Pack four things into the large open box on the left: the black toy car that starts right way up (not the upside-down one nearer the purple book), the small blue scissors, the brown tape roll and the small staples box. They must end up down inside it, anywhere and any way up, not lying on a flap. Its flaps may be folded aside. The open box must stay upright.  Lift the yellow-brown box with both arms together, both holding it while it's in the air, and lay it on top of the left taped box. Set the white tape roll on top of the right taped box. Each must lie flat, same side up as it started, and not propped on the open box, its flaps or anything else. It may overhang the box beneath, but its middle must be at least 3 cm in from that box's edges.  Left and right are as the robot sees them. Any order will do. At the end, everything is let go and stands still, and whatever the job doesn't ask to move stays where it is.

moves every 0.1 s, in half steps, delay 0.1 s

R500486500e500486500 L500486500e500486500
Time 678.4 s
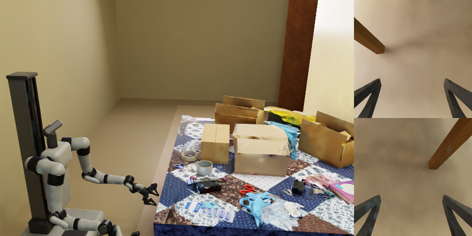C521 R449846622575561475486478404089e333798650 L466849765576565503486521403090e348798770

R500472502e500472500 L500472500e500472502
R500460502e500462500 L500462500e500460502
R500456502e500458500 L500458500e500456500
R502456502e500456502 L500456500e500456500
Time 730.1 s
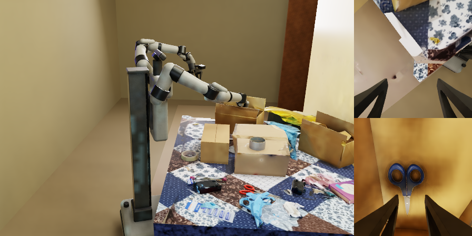C521 R609714783500600502537498593037e549634719 L536658853524594476429500430070e440592842

R505374489
R505368487
R504368491
R502366492
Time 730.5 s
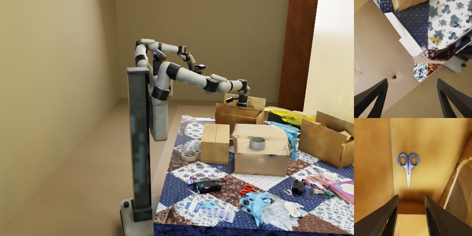C521 R609689782500600500537500593037e548622716 L536658853524594476429500430070e440592842

R500366492e481426503
R482394456498508501514e469420469
R464420423496514499514
R451468386496522501508
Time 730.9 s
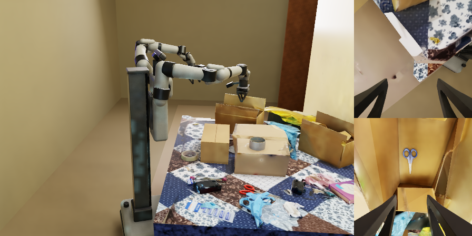C521 R603666774501600500541499591050e540607706 L536658853524594476429500430070e440592842

R448496371498526501500
R446508371500524500500
R445506377502524500500
R444502380502524500500e412460424
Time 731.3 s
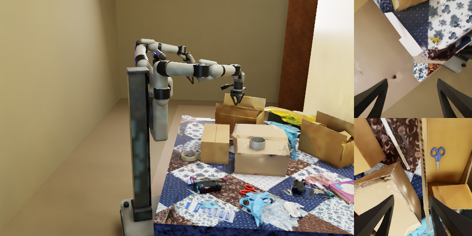C521 R592668753500600500552500585050e529600690 L536658853524594476429500430070e440592842

R442504378500524500500e406466433
R441502382500524498500
R443500384502524499500
R441504382502524500500
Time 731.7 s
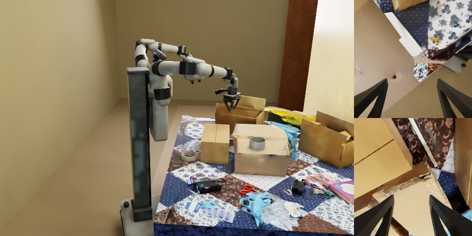C521 R580670729500600500564500577050e510595677 L536658853524594476429500430070e440592842

R439506381500524500500
R441506384500522500500
R441506384500522500500
R439506381500522500500
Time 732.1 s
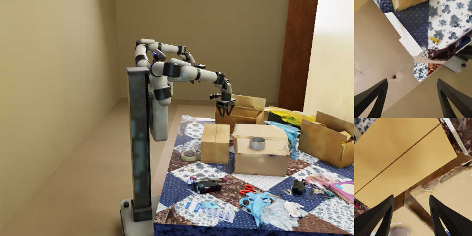C521 R568672706500600500575500566050e490596668 L536658853524594476429500430070e440592842

R435508382500522500500
R434508380500522500500
R431510381500522502500
R433510382500524502500
